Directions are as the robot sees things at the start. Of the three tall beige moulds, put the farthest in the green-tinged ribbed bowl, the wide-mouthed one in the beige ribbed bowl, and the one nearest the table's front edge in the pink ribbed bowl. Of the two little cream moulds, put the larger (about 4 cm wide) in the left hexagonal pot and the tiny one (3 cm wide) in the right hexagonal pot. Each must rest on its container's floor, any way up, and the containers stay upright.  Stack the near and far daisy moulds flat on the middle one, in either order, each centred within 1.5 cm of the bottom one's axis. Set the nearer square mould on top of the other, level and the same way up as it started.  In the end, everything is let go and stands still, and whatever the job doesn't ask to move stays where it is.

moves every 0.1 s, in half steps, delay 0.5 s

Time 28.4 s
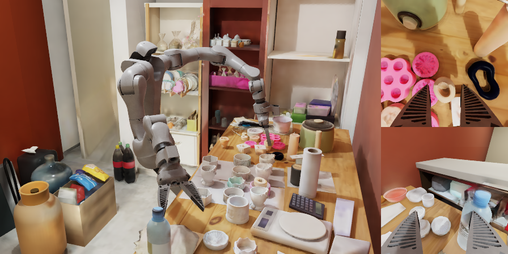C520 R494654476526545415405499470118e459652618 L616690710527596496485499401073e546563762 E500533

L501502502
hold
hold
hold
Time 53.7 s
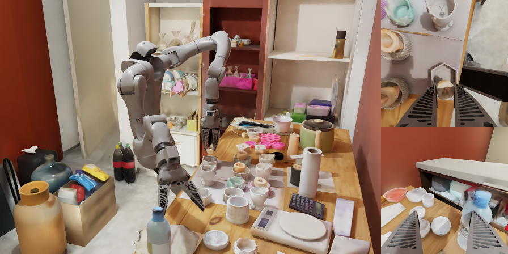C520 R494654476526545415405499470118e459652618 L529680665499599490401500514041e541540729 E500533

L498516473
L498542473
L498564480
L499560492
L499544496
L502528499
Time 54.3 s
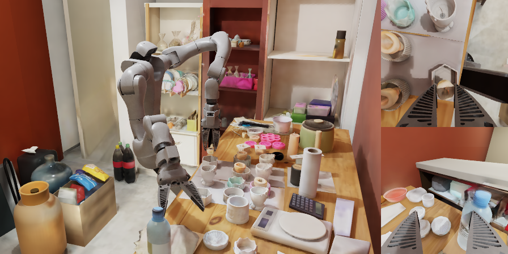C520 R494654476526545415405499470118e459652618 L529681663499600490401500514041e542542727 E500533

L502520499
L504510499499500498514
L506504500499500498505
L504502501
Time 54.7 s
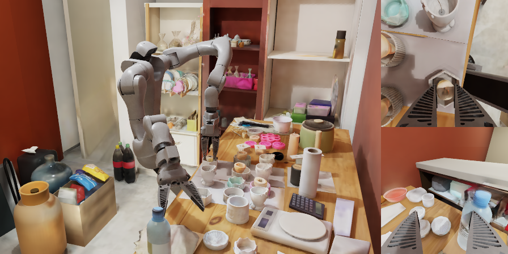C520 R494654476526545415405499470118e459652618 L528691660498599490401500514041e543548722 E500533

L503502501
L503502501
L503502501
hold
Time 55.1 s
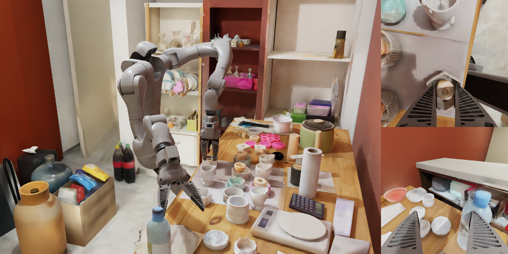C520 R494654476526545415405499470118e459652618 L528693660499599490401500514047e544550721 E500533

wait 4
L503486501
L503470501
L516448516500494500500
L528436533498488501500
L552450555494470500504
L566470571492454501500
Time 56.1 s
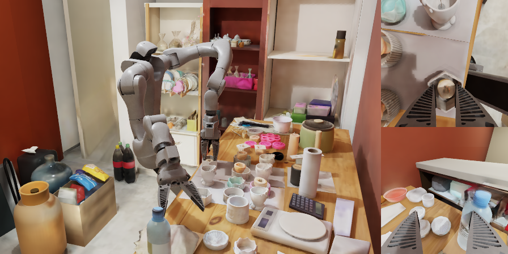C520 R494654476526545415405499470118e459652618 L528693660499599490401501514046e543549722 E500533

L567486568490448501509
L562494560489448499507e498520616
L554498556489446497509e494528609
L546504556489446499507
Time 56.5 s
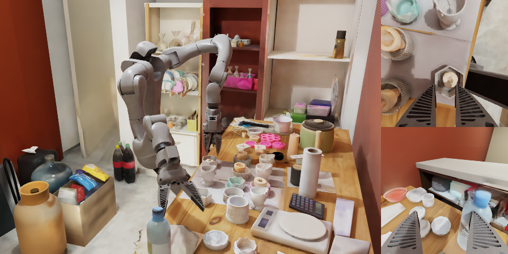C520 R494654476526545415405499470118e459652618 L534683667501599488400501504046e543544733 E500533

L547504552489446499510
L550500549491446497507
L547500548490448495509
L545502546490448495507
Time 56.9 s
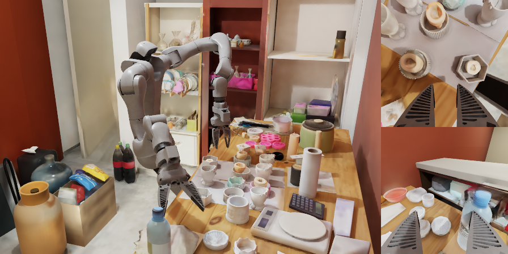C520 R494654476526545415405499470118e459652618 L547682680508598483405502467056e542545754 E500533

L543502547492448494510
L545502548492448494507
L546504550492446494509
L547504552494446494507e483510527
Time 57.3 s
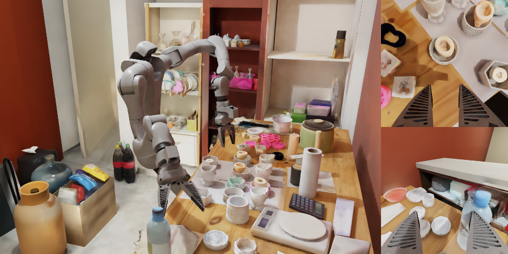C520 R494654476526545415405499470118e459652618 L557684692518597482424502435066e538550771 E500533

L545506553496448493510e492504513
L557496551496448489507
L555504560497448491509
L553510565497448492506
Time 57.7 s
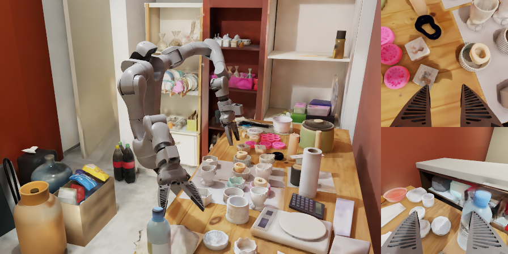C520 R494654476526545415405499470118e459652618 L567684702530594486454502411077e534555781 E500533

L554512568498454494506e511486482
L564500561499460492500
L554494541500474494500
L533502529501486497500
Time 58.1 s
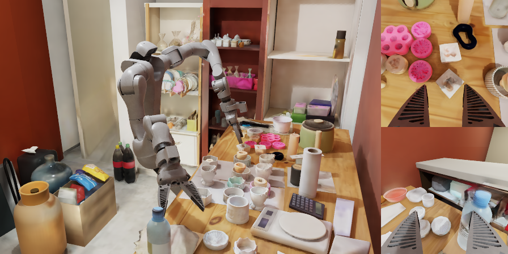C520 R494654476526545415405499470118e459652618 L578685713540592497489501401087e532557784 E500533

L515502514500494500500e506486487
L505500503e504486488
L508494497
L504498499
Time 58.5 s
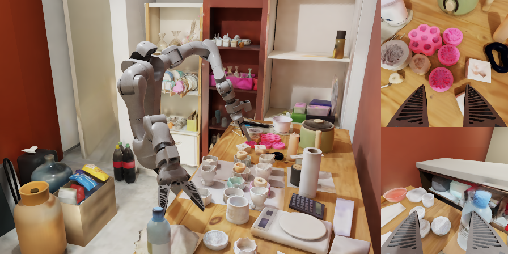C520 R494654476526545415405499470118e459652618 L588687725543590508517501401092e533557783 E500533

L504498499
L504498499
hold
hold
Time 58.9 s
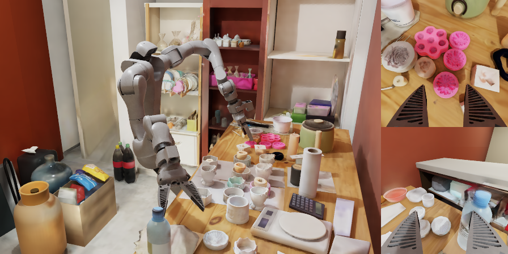C520 R494654476526545415405499470118e459652618 L589688727543590509519501402092e534556782 E500533

hold
L504512499
L506524498
L507542502e527500461
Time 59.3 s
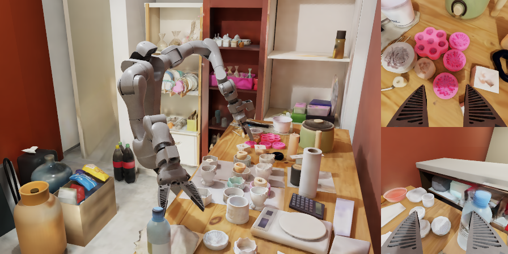C520 R494654476526545415405499470118e459652618 L590687727543590509519501402092e534556781 E500533

L511552503e530500452
L514538504
L506532504
L499524504
L501516502e512494473
L500508500e510490478
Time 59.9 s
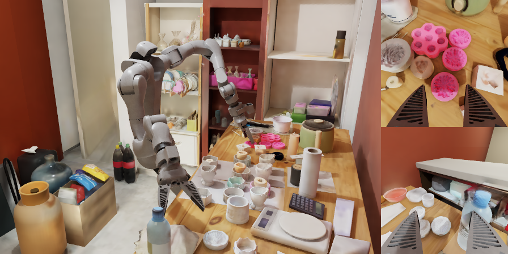C520 R494654476526545415405499470118e459652618 L592694726543590508520500402092e537556777 E500533

L506498500
hold
hold
hold
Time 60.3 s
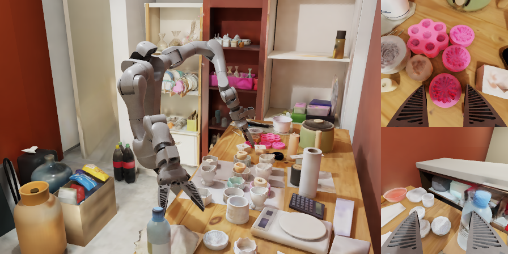C520 R494654476526545415405499470118e459652618 L592699727542590509520500402092e540557773 E500533

hold
L500500500500500500467
L500500500500500500467
L500502500500500500484
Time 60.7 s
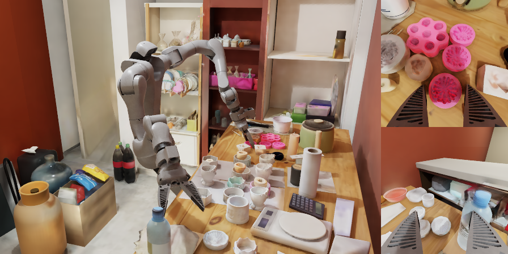C520 R494654476526545415405499470118e459652618 L593699727543590509520500402092e540556771 E500533

L500502500500500500486
L500500500500498500486
L500500500500498500486
L498488501
L500476500
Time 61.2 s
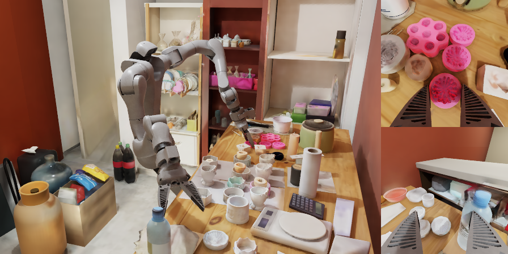C520 R494654476526545415405499470118e459652618 L593699727543590509519500402074e540556771 E500533

L514458491500502500490
L529444486
L549448482500508500490e493460485
L556460479500516500490e498466480
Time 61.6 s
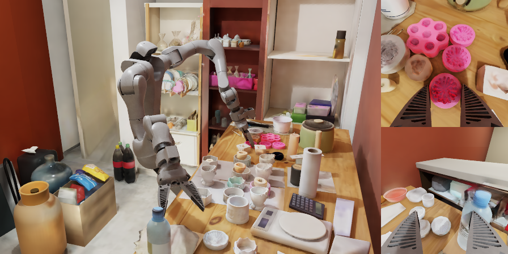C520 R494654476526545415405499470118e459652618 L593698727543590509520500402074e540555771 E500533

L546474485501512497490
L528486491500506500490
L512494492
L503498497
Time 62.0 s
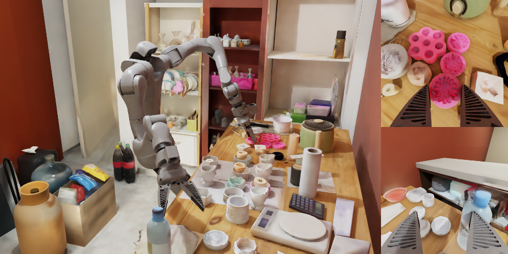C520 R494654476526545415405499470118e459652618 L598690725542590508518500402074e538551771 E500533

hold
hold
hold
hold
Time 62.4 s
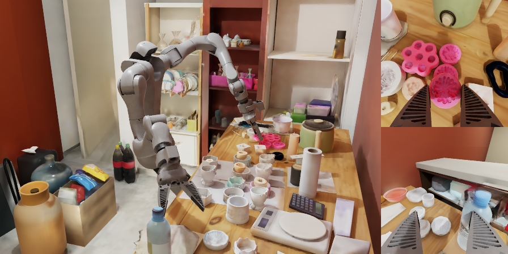C520 R494654476526545415405499470118e459652618 L605687723543590506511501401074e538547769 E500533

L515500499
L530502501
L542516507
L549528509
L530534509
L510534505
L501528502
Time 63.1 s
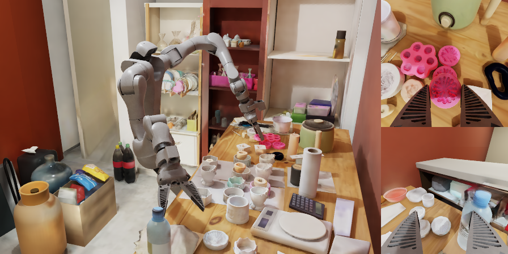C520 R494654476526545415405499470118e459652618 L608686723543590505511500401074e539548767 E500533

L501518502
L501508502501500497514
L503502501501500497508
L501502502502500499506
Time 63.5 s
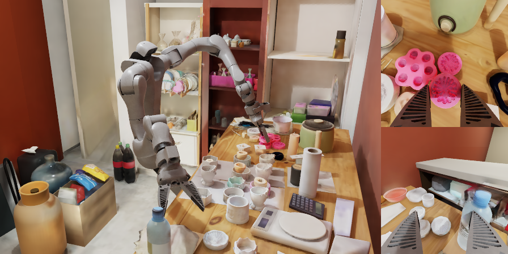C520 R494654476526545415405499470118e459652618 L614691723543590505511500401074e542550764 E500533

L499504504
hold
hold
hold
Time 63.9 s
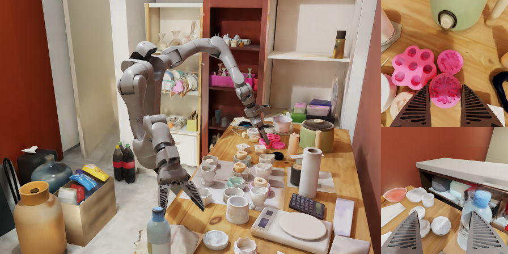C520 R494654476526545415405499470118e459652618 L615693723543590505512500401081e543552763 E500533

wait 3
L502486499
L504470499
L518462498498504501500
L533460498499510503500
L537470498499526503505
L532482496499542504505e494494513
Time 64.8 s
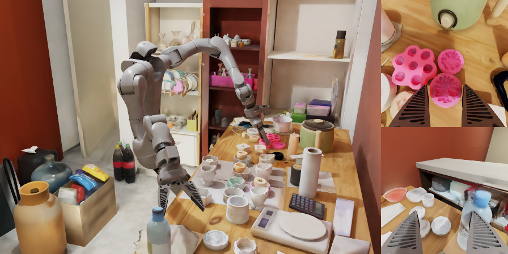C520 R494654476526545415405499470118e459652618 L615693724544590506512501401081e542551763 E500533

L522492503500548506509e496500508
L518498504500548506507
L519500506503546508508
L520498504504546507505
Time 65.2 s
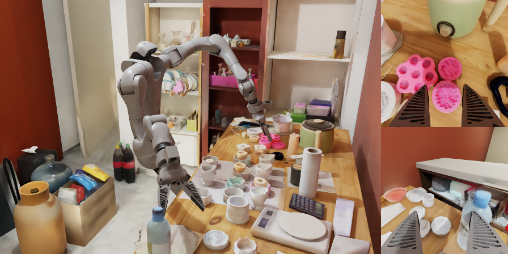C520 R494654476526545415405499470118e459652618 L620686723543590501501501400082e541549763 E500533

L519502506504548505500
L519504506504548505500e516520472
L519504506504538505500
L518506503504530505500
